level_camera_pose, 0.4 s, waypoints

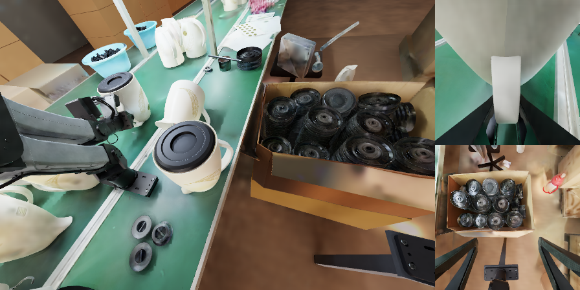R 516 119 224, 14 88 46, 95 1 -30, 98. L -446 369 469, -11 48 87, 99 -1 12, 24. Camera 441, -13 79 59, 99 17 0
R629530306514588546595501470098 L388592367489548587599499512024

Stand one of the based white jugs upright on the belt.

L388582369489545589599500512019
